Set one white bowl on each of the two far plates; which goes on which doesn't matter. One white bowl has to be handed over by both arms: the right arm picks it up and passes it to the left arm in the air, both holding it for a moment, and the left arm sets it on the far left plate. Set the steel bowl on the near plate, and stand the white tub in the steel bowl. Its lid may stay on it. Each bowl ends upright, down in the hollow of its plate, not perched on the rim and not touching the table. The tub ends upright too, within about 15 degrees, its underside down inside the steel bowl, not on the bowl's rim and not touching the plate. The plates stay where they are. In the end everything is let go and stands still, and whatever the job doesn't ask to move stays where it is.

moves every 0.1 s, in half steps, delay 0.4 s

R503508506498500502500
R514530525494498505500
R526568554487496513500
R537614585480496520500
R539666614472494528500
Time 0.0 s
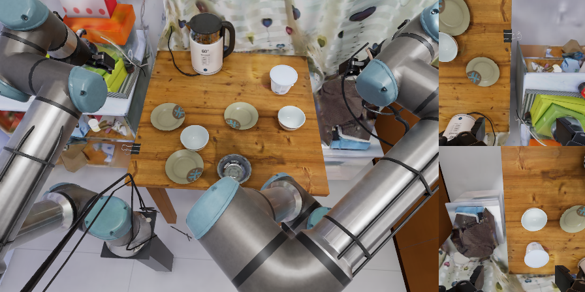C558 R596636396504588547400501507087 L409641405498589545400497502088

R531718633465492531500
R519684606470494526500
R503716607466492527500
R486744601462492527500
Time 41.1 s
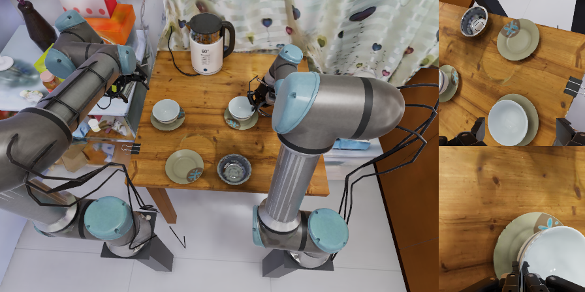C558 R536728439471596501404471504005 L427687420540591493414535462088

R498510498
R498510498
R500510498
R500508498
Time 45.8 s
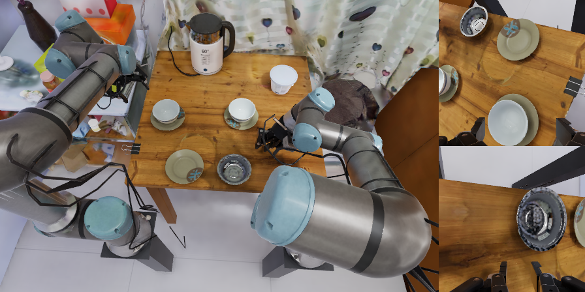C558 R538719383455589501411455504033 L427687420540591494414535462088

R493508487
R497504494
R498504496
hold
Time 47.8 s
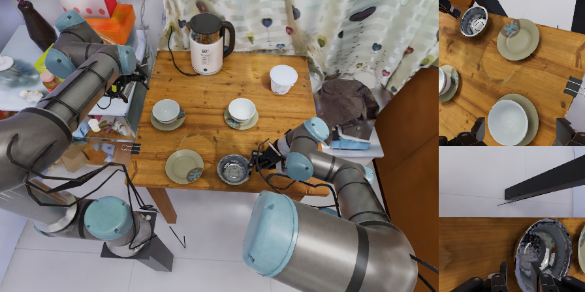C558 R531729370450587502413450503033 L427687420540591494414535462088

R492514499
R492512499
R494512500
R494510500
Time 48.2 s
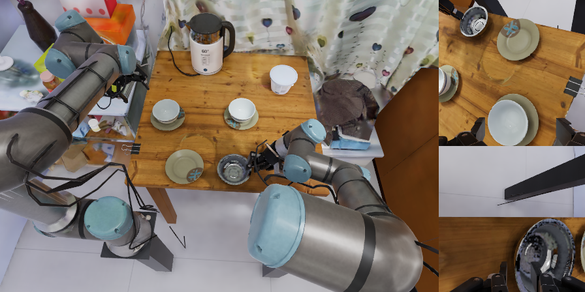C558 R530731370450587502413450503033 L427687420540591494414535462088

R494508502
R494508502
R494508502
R496508500
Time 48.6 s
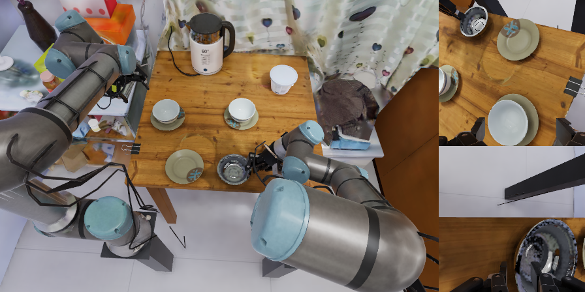C558 R529733370450587502413450503033 L427687420540591494414535462088

R496508500
R496506500
R496506500
R496506500
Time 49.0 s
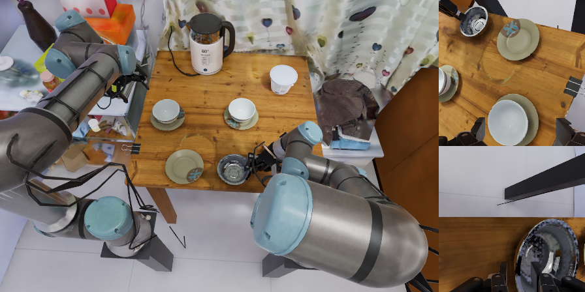C558 R528734370450587502413450503033 L427687420540591493414535462088

R494506500
R494508500
R496506500
R498504500
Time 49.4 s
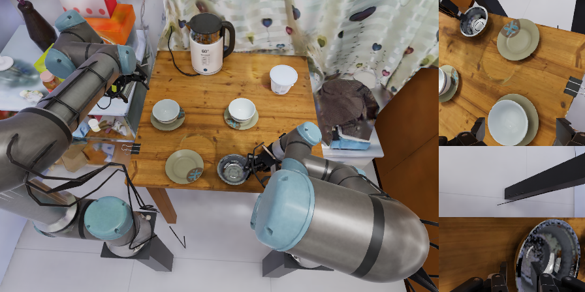C558 R528735370450587502413450503033 L427687420540591493414535462088

hold
hold
hold
R500500502500500500467
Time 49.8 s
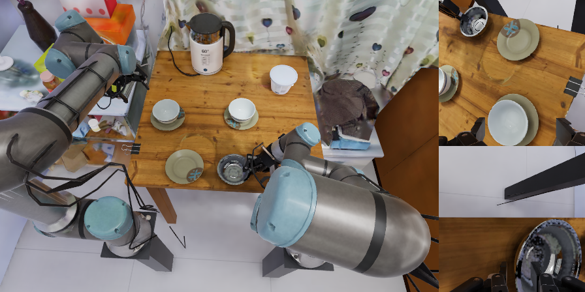C558 R527736370450587502413450503033 L427687420540591493414535462088

R500500500500500500467
R500500500500500500467
hold
R500500500500500500478
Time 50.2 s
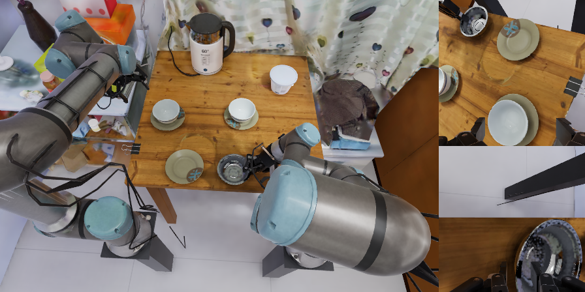C558 R527736370450587502413450503033 L427687420540591493414535462088

R500500500500500500492
R500500500500500500492
R500500500500500500492
hold
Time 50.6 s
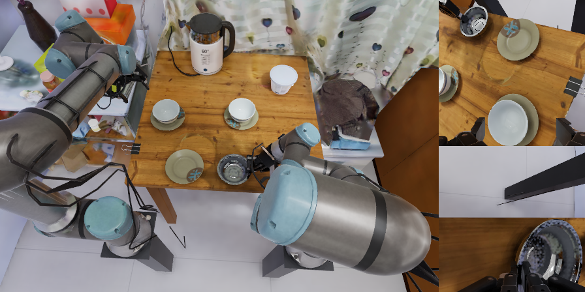C558 R527736370450587502413450503009 L427687420540591493414535462088

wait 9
R500492500
R500484500
R498468502
R498452504
R494434503
R490422503
R490434501
R492450501
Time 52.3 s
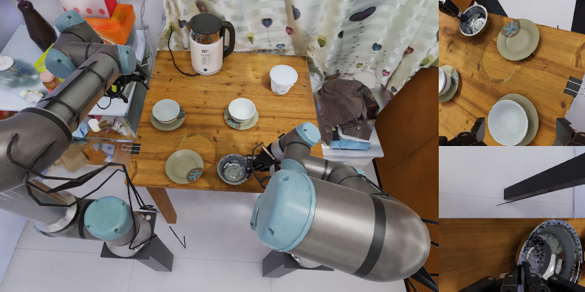C558 R527734370450587502413450503009 L427687420540591493414535462088

R494468500
R496482502
R498490502
R500494502
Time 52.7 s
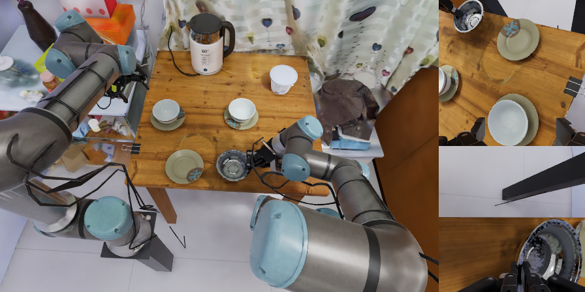C558 R526726370450587502413450503009 L427687420540591493414535462088

hold
hold
hold
hold
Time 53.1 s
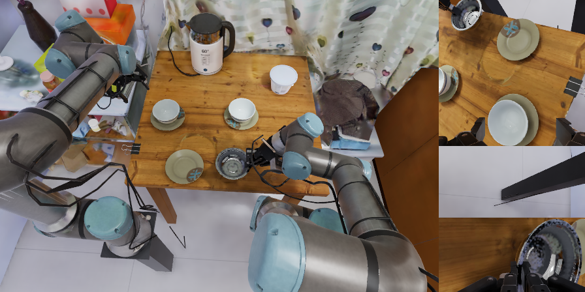C558 R526724370450587502413450503009 L427687420540591493414535462088

hold
hold
R496500502
R483500511
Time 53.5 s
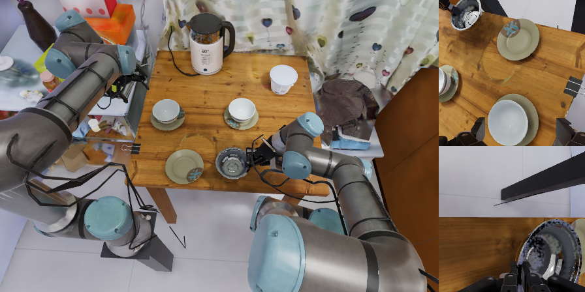C558 R526723370450587502413450503009 L427687420540591493414535462088

R462500521500500496492
R433500533
R400502540498500494492
R368506541
R338512537
R315516525500500500492
R303522510
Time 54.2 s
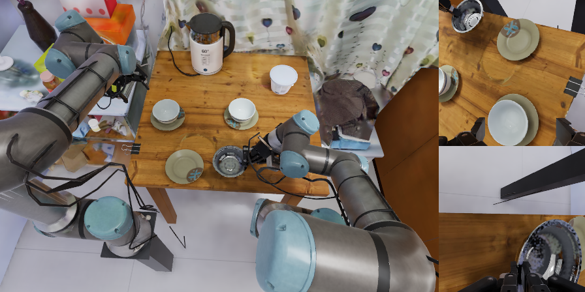C558 R521723373451587502413451503009 L427687420540591493414535462088

R306524492502500504492
R325524482502500506492
R363520477
R409514481
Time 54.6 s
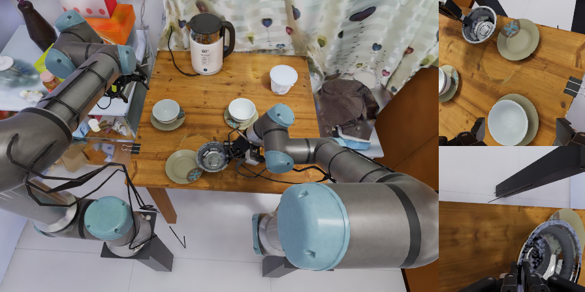C558 R504724377452588502412452503009 L427687420540591493414535462088

R447508486
R473506492
R486504495
R494502498
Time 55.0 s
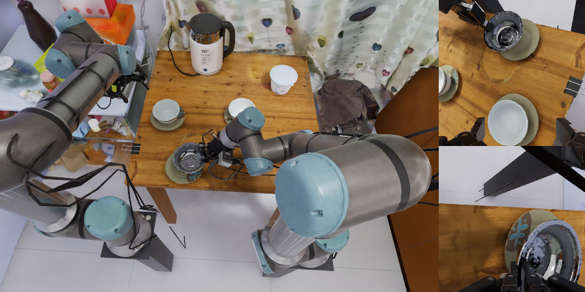C558 R483726376451587502413451503009 L427687420540591493414535462088

hold
hold
hold
hold
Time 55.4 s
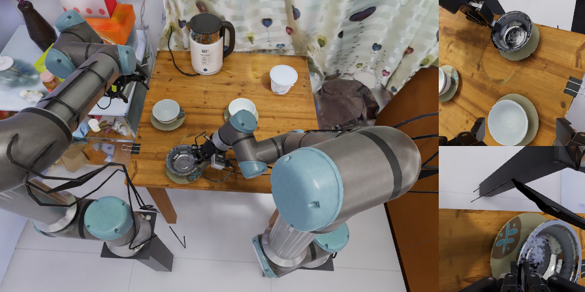C558 R479727375450587502414450503009 L427687420540591493414535462088

hold
R500506500
R500510500
R500516500
R500518500
R502520498
R502518498
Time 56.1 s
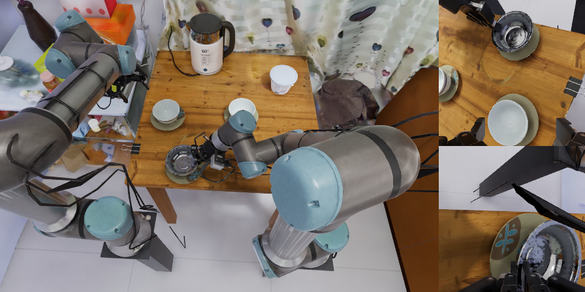C558 R478727375450587502413450503009 L427687420540591493414535462088

R502516498
R502516498
R500514498
R500512498
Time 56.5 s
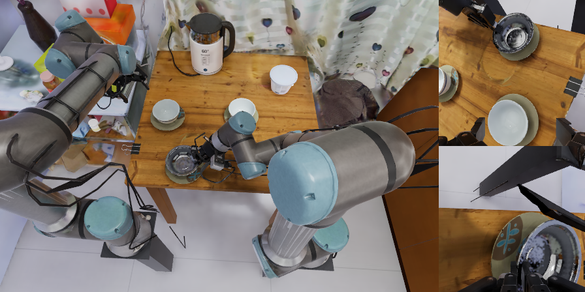C558 R478729375450587502413450503009 L427687420540591493414535462088

R500512498
R500510498
R500510498
R500510498
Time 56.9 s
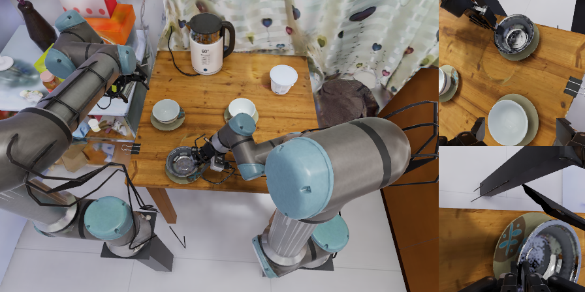C558 R478731375450587502413450503009 L427687420540591493414535462088

R502510498
R502510498
R502510498
R502510498
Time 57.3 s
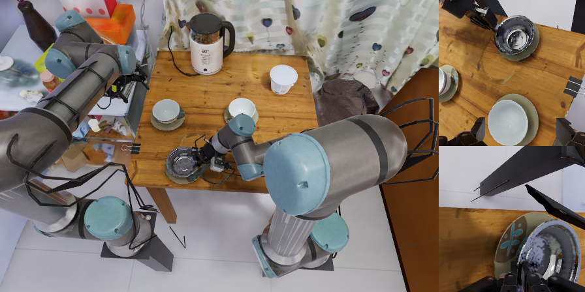C558 R478732375450587502413450503009 L427687420540591493414535462088

R500510498
R500510498
R500508498
R500506498
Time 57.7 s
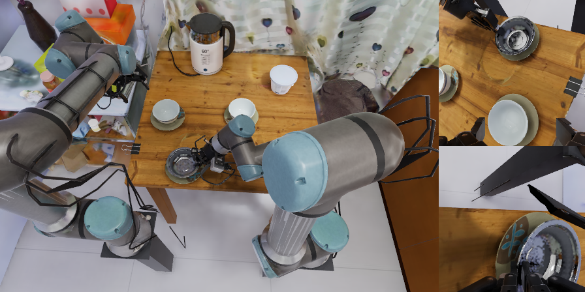C558 R478733375450587502413450503009 L427687420540591493414535462088

R500504498
hold
hold
hold
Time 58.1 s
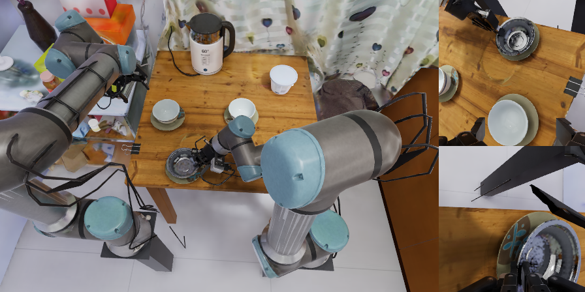C558 R478734375450587502413450503009 L427687420540591493414535462088

hold
R502500498498500500525
R502500498498500500524
R502500498498500500524
R502498500500500500524
R520462502500500500516
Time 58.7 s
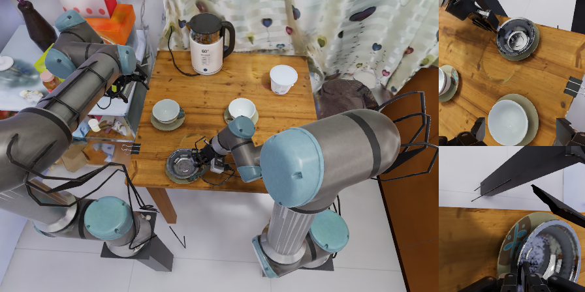C558 R478734375450587502413450503009 L427687420540591493414535462088

R538428501
R540414503502500500540
R536408507502500500540
R524430506502500500540
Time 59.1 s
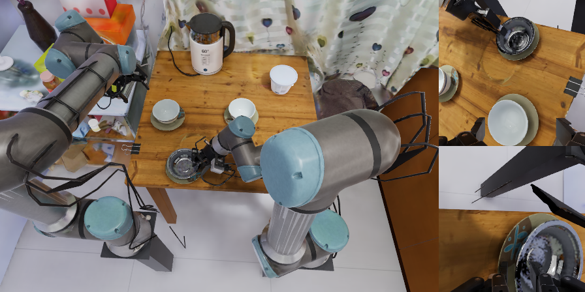C558 R479735375450587501413450504032 L427687420540591493414535462088

R513450507502500500540
R508470505500500500540
R504482504500500500529
R502490504500500500515
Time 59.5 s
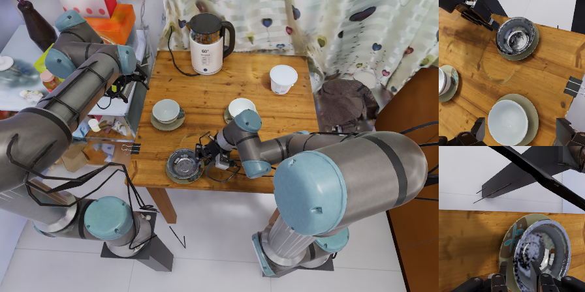C558 R483725375450587502413450504044 L427687420540591493414535462088

R500494504500500500515
R500498504502500500508
R498500502
hold
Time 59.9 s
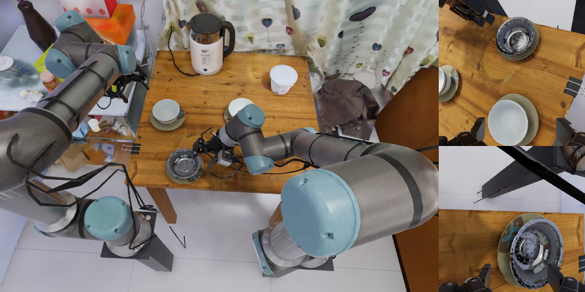C558 R484721375450587502413450504076 L427687420540591493414535462088

hold
hold
R500504498
R500504496
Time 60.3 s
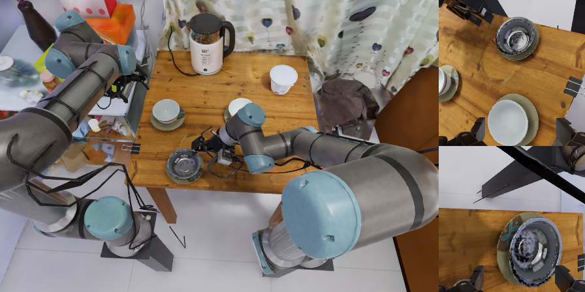C558 R484721376450587502413450503087 L427687420540591493414535462088

R502502498
hold
hold
hold
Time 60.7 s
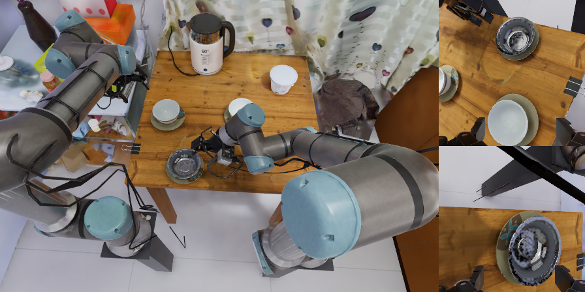C558 R484721376450587503413450503087 L427687420540591493414535462088

hold
hold
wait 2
R499498508498502502500
R502496526496506500500
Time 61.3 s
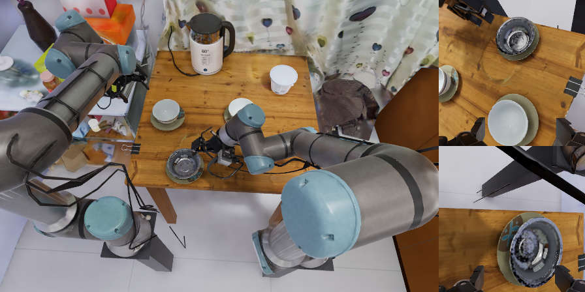C558 R484721376450587502413450503087 L427687420540591493414535462088

R507492557490512499500
R514488595484518499500
R525484635478526498500
R540480674472534500500
R557478705466540499500
R579476733462548499500
R606476753458552501500
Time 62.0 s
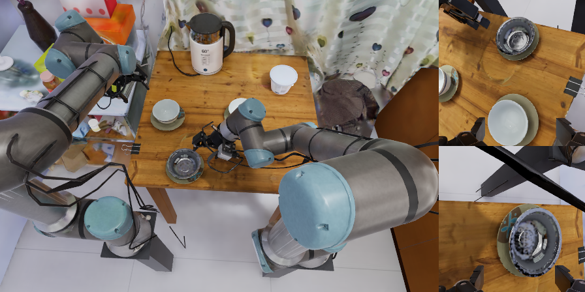C558 R485720382451587501413451509087 L427687420540591493414535462088

R588482698466542501500
R610482706464544501500
R633484712462548503500
R611488668468538501500
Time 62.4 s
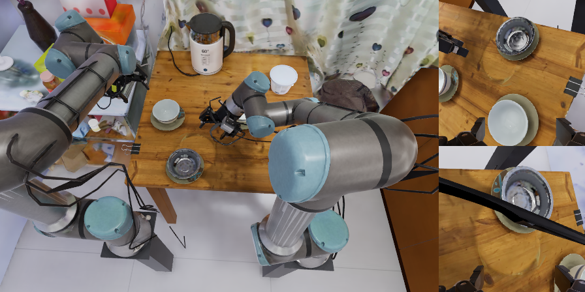C558 R491717405451587498416454528087 L427687420540591493414535462088

R637490684464544503500
R665492690459550505500
R636494652467540505500
R666496658463546507500
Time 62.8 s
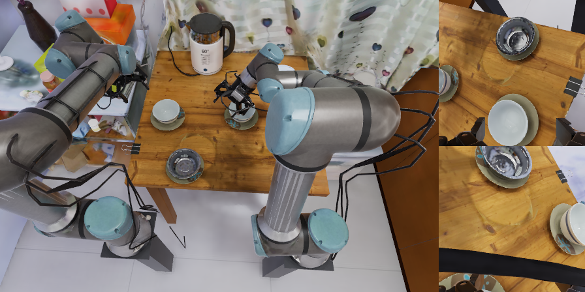C558 R506714434449586493425460553087 L427687420540591493414535462088

R690498658461548507500
R720500660457554509500
R679500623465542507500
R689502614465544509500
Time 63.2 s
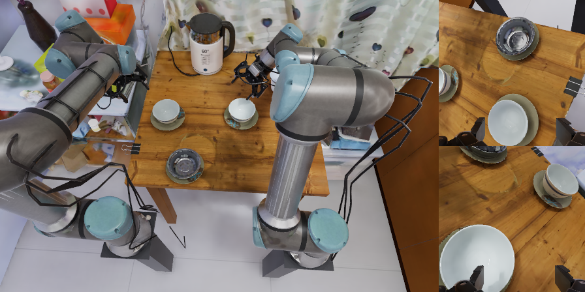C558 R521713452447584490436467569087 L427687420540591493414535462088

R695504598465544509500
R707506591465546511500
R710508581465546511500
R697510566467542511500
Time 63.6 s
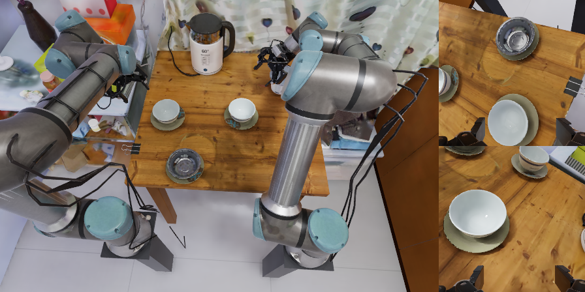C558 R544713470442581488452478585087 L427687420540591493414535462088

R674510550471538512500
R642510534475530510500
R605508523483522507500
R567506514488514505500
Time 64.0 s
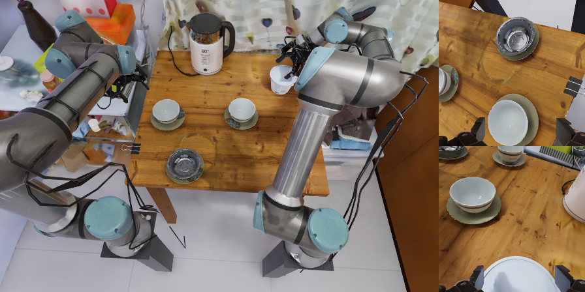C558 R571713483436576488471491595087 L427687420540591493414535462088

R538506507494508502500
R518504503
R508504503
R504504500
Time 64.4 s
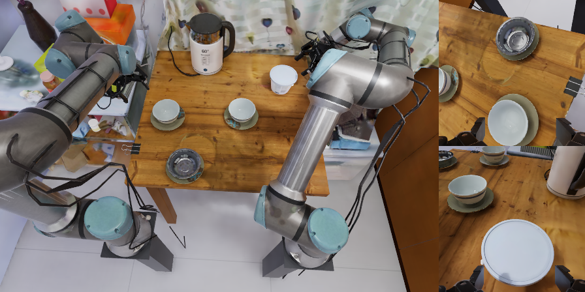C558 R587714487432572489483499599087 L427687420540591493414535462088

R502504500
R500504500
hold
hold
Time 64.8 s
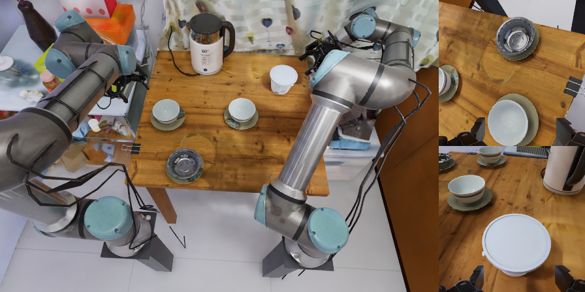C558 R589714487432572490485500599087 L427687420540591493414535462088

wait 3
L502500502
L507500513500496500500
L516500525498492500500
L528502544498486500500
L543504564496482500500
L559506583496476498500
L574508598494470498500
L591510614494464498500
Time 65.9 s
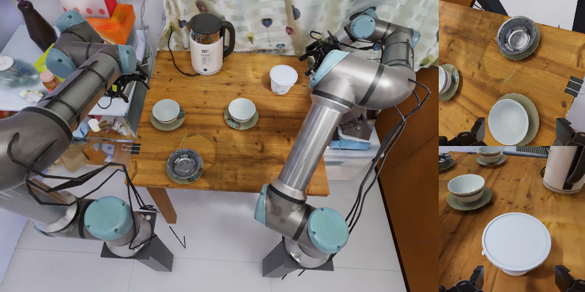C558 R590714487432572490485500599087 L428687421540591494415535461088

L606512625492460495500
L622516632491456493500
L637522638489452491500
L653526641487450491500
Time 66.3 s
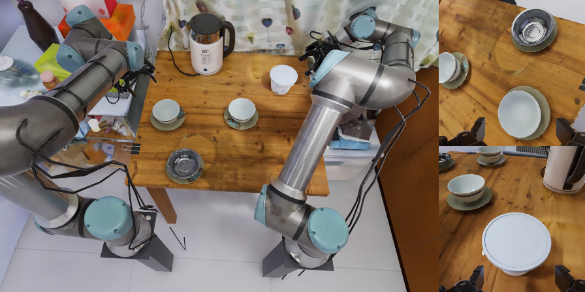C558 R589714487432572489485500599087 L434688430541591496419535452088

L669532640485448489500
L683536637485446487500
L696542632483446485500
L707548623481444482500
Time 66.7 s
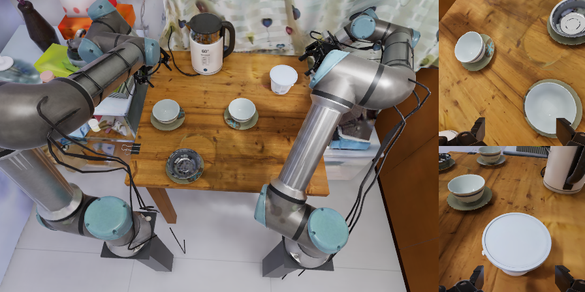C558 R589714487432572489485500599087 L448690446544590500430534437088

L713552614480446480500
L720558602476446478500
L724560589476448476500
L725564575474450476500
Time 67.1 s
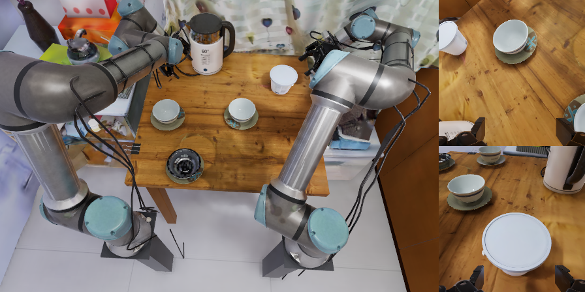C558 R589714487432572489485500599087 L469694463547588505447533422088

L724566560472452476500
L717568546472454476500
L710568533472456476500
L699568522472460476500
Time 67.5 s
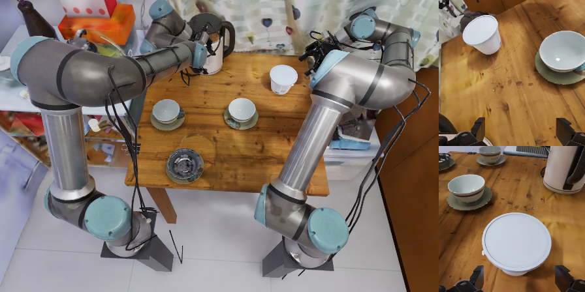C558 R589714487432572489485500599087 L495701476553584509470529409088

L686564511472464478500
L670562502472468480500
L653556496473472482500
L635552491477476484500
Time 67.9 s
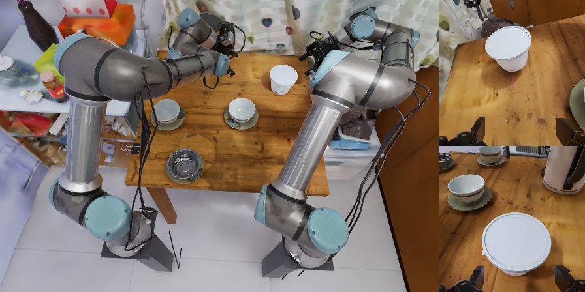C558 R589714487432572489485500599087 L521709482560580511491520402088

L613544489481480486500
L589536489485484489500
L565526491489488491500
L541516493493492493500
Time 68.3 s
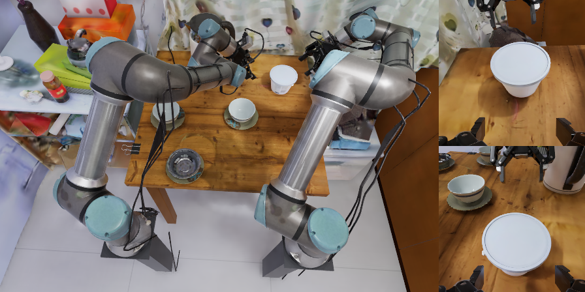C558 R589714487432572490485500599087 L544717483565575511508507401088

L524510496496496496500
L512506497
L508504499
L504502500
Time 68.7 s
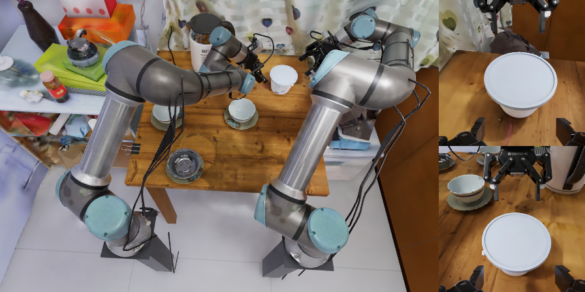C558 R589714487432572490485500599087 L553720482568573510514501401088

hold
hold
hold
hold
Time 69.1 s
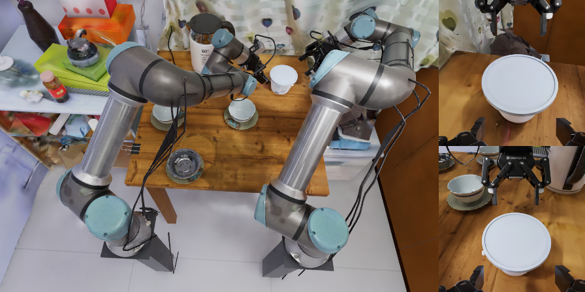C558 R589714487432572490485500599087 L555721482569572511515500401088

R500512500 L502506500
R498524500 L502510498
R496536500 L504516498
R494546498 L504518500
R494544498 L504516500
R494546498 L502518500
R494546498 L504516500
R492548497 L504518500
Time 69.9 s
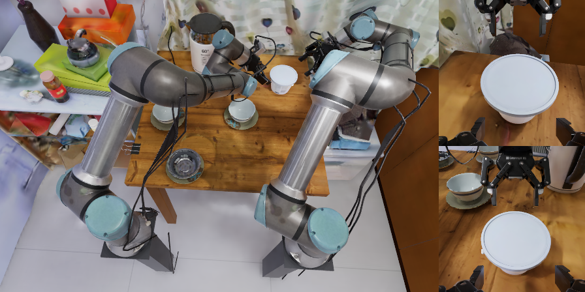C558 R590716487432572490485500599087 L556723482569572510515500401088

R492548497 L504518500
R492546495 L504518500
R488540495 L508518503
R484534495 L512518503
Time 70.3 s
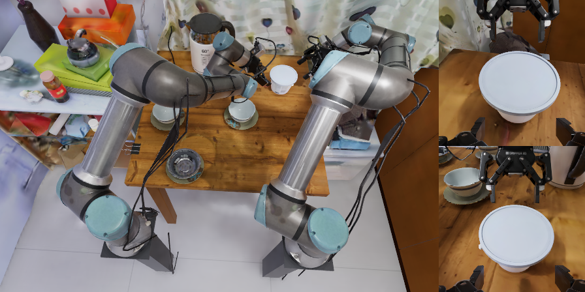C558 R589721487432572490485500599087 L556724482569572510515500401088

R480530494 L516516503
R478526494 L518516503
R478524496 L518514503
R480520496 L516514503
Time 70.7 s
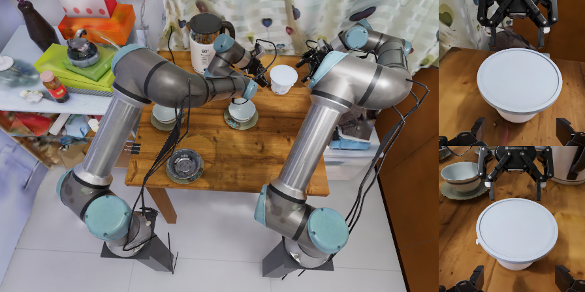C558 R588725487432572490485500599087 L557727482569572510515500401088

R482518497 L516512503
R484516497 L514512503
R484514497 L512510503
R486512497 L510510503
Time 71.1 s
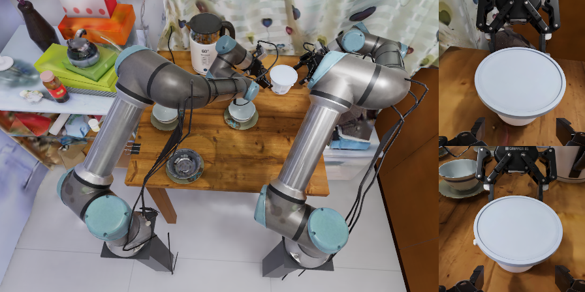C558 R586728487432572490485500599087 L559729482569572510515500401088

R488510497 L508508501
R488508497 L508506501
R490508497 L508506501
R490506497 L508504503
